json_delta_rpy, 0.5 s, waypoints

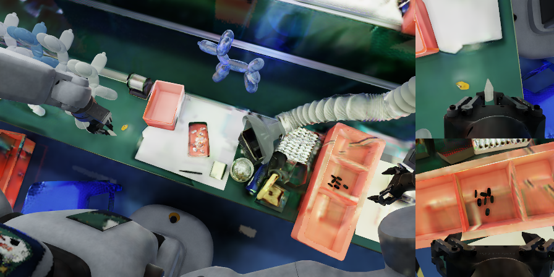R 437 -671 150, 4 10 -99, 94 -35 0, 100. L 341 259 89, 0 0 -100, -99 16 0, 16. Camera 144 -198 966, 31 11 -94, 33 -95 0

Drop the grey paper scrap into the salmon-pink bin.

{"right": {"position": {"x": 0.3, "y": 0.0, "z": -0.1}, "grip": 1.00}, "left": {"position": {"x": 0.9, "y": 3.3, "z": 38.0}, "rotation": {"roll": 0.0, "pitch": 0.1, "yaw": -0.5}, "grip": 0.14}}
